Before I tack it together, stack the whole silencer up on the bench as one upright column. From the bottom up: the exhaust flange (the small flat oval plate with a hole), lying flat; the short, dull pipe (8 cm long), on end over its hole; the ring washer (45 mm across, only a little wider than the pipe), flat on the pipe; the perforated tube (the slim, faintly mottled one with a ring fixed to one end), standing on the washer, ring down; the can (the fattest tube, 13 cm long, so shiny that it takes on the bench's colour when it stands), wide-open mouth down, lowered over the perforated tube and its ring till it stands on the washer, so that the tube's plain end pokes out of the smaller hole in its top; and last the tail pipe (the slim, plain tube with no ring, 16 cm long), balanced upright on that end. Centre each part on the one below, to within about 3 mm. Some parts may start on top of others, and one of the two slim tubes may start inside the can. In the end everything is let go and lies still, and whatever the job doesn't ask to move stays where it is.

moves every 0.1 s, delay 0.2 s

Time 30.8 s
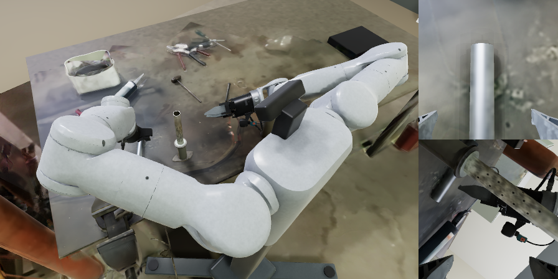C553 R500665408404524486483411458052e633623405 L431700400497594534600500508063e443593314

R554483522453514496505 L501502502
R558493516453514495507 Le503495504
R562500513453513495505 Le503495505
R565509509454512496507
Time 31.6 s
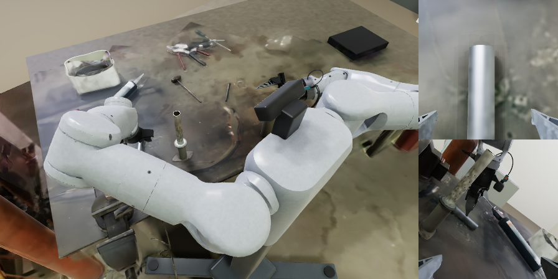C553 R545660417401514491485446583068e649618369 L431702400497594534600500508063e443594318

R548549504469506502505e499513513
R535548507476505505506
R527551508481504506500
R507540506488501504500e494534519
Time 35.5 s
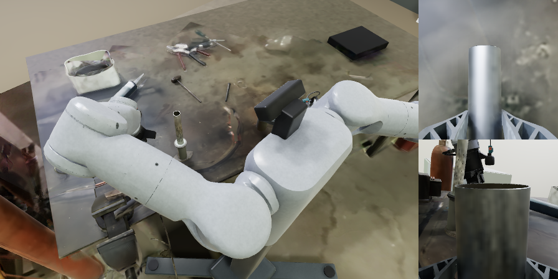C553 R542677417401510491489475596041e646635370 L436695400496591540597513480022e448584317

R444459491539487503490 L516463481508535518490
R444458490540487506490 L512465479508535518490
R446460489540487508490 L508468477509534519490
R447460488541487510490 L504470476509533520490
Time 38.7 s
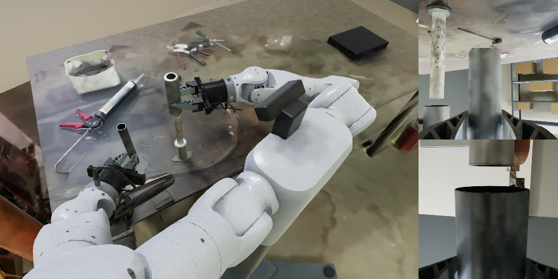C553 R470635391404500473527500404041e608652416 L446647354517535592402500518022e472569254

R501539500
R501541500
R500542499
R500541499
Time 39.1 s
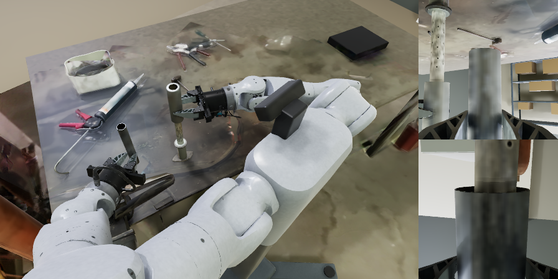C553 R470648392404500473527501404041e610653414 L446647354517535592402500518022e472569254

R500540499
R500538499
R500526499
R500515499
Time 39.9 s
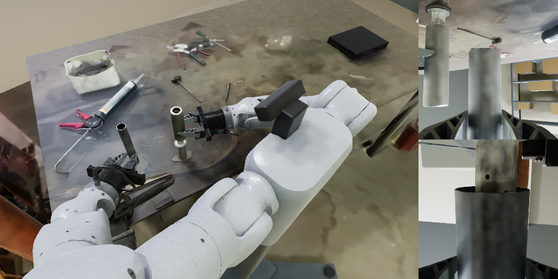C553 R470668392404501473527500404041e610658410 L446647354517535592402500518022e472569254

hold
R500502499
R500503500
R499506500
R499508500
R500508499
R500506499
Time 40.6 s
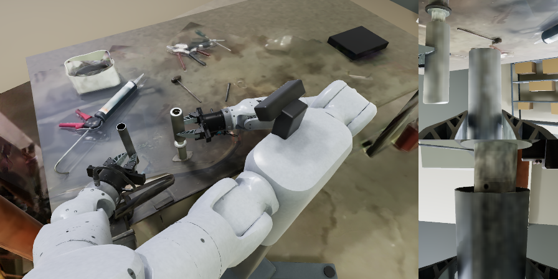C553 R470670391404500473527500404041e610659410 L446647354517535592402500518022e472569254

R500503499
hold
hold
hold
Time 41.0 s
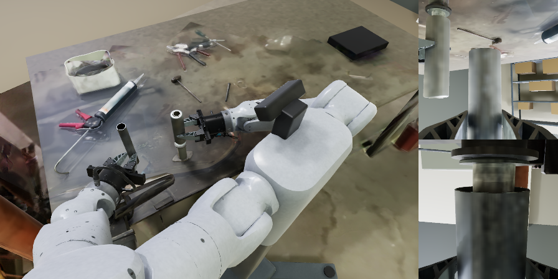C553 R470671391404501473527500404041e610660409 L446647354517535592402500518022e472569254

R500502500
R500503499
R500506499
R500508499
R500508500
R500507500
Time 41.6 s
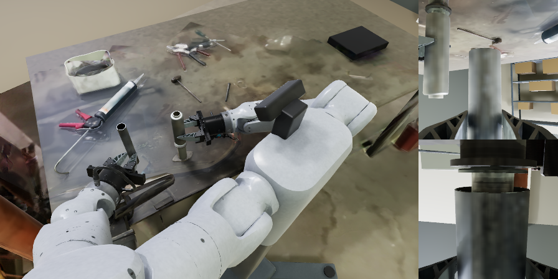C553 R470674391404500473527500404041e609660409 L446647354517535592402500518022e472569254

R500503500
R500502500
hold
hold
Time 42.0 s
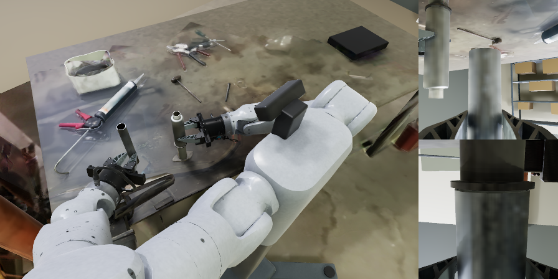C553 R470675391404500473527500404041e609661408 L446647354517535592402500518022e472569254

R500500500500500499521 L504498505500501500490
R500500500500500499521 L509495511500502500490
R504499501500500500515 L520488526500505499490
R508500503 L528484537500507499490
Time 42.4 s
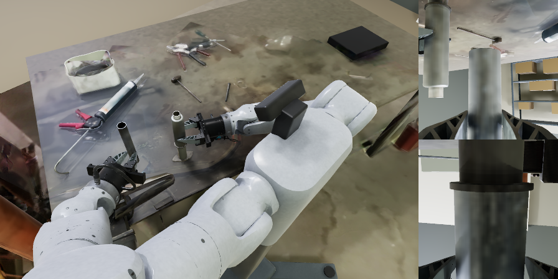C553 R470675391404501472528499404058e610660408 L447645356517535592402499519022e472569254

R518501506 L535480544501509500490
R526500508 L537479546500509499490
R532494510 L537478548500509499490
R535488509500501499500 L537478547501510499490
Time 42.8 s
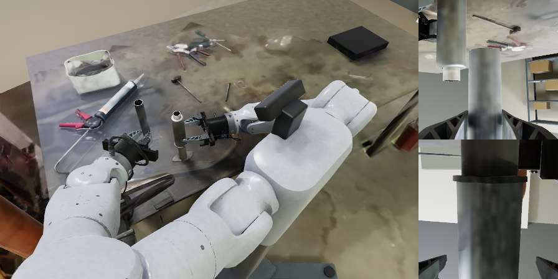C553 R476674393404499473527499404060e615655409 L458638373526535590404500528022e468569258

R538475509501502499507 L533483542501509499490e482495532
R539466508501502498507 L529489537500507500490e487490536
R538462506502501498508 L519503523499505500490
R536465505503501498505 L511512512499503499490
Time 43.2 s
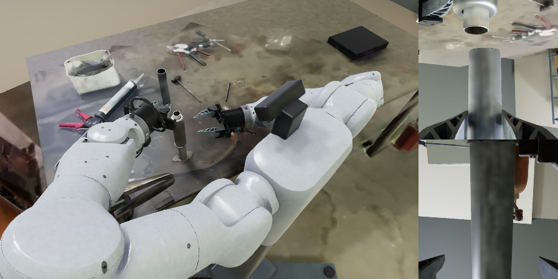C553 R490663397403498475525498403066e624634412 L471630390536534587408499539022e461569266

R527478503503500497505 L503513504
R518489502502499496500 L502510501
R509497501 L500506500
R503500500 L500503500
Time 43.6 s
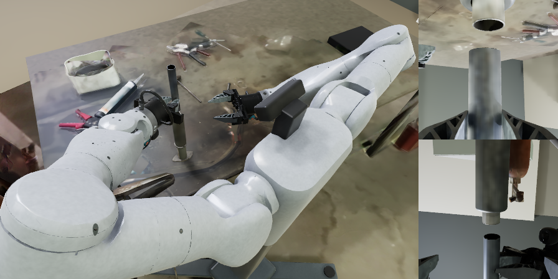C553 R501651398403498476524499403072e626607414 L474634393539534586409500541022e458568273

hold
hold
hold
L499502500
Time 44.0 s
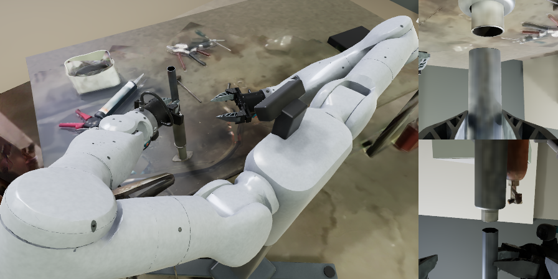C553 R501651398403500476524500403072e625602414 L474635393539535585409500541022e458568273

L498503501499500500490
L499506500
L500508500
L500508500
L500507500
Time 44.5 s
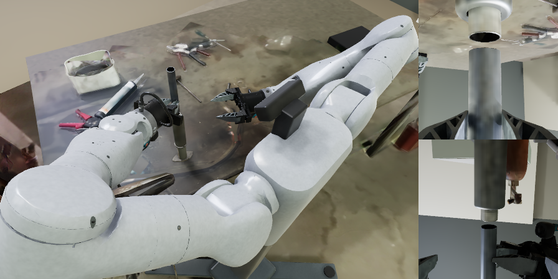C553 R501651398403500476524500403072e625602414 L473636394539535585409500541022e457569274

L500504500
L500502500
hold
hold
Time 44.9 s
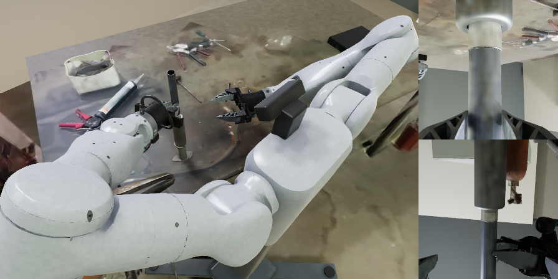C553 R501651398403500476524500403072e625602414 L473638394539535585409501541022e457569275

L500501499499500500521
L500501499499500500521
L500500500499500500515
hold
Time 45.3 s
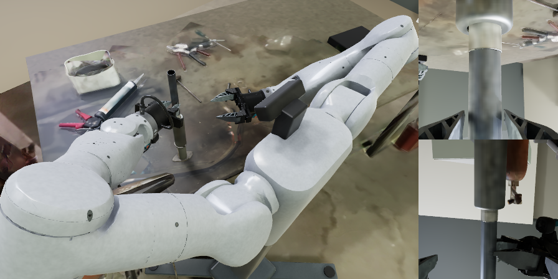C553 R501651398403500476524500403072e625602414 L473638393539536585409501541039e457569275

hold
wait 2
L498498496
L497497493
L492493484
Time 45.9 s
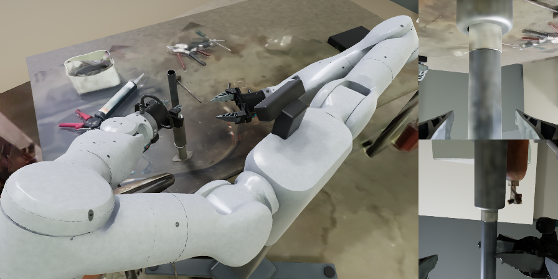C553 R501651398403500476524500403072e625602414 L473638393539536585409501542041e458569274

L489490475
L484486469501499500512
L483484465501499500512
L486486473501499500513
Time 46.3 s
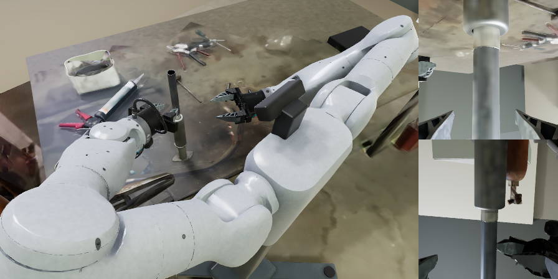C553 R501651398403500476524500403072e625602414 L469634384539537584409501542046e462569266

L489490482501499501508
L494496491
L497499497
hold
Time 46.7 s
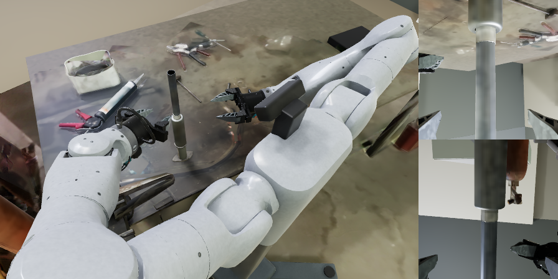C553 R501651398403500476524500403072e625602414 L465630376539536585409501541059e467569258

hold
hold
hold
hold
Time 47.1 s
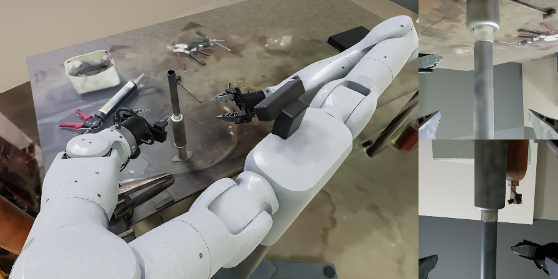C553 R501651398403500476524500403072e625602414 L465630376538536585409501541059e468569257

hold
hold
hold
hold
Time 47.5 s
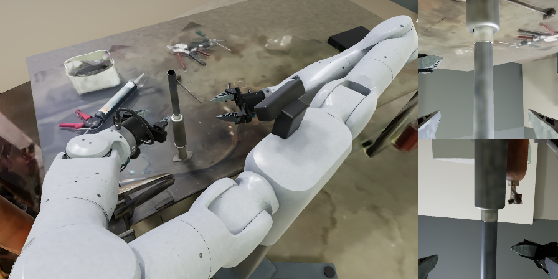C553 R501651398403500476524500403072e625602414 L465630375538536585409500541059e468569257

hold
hold
hold
hold
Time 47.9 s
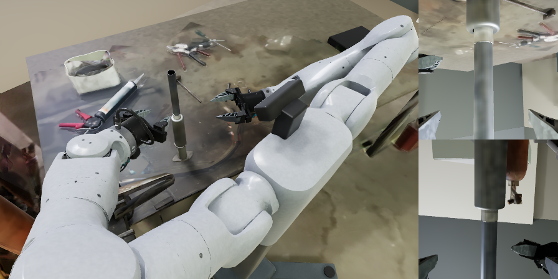C553 R501651398403500476524500403072e625602414 L465630375538536585409500541059e468569257

done
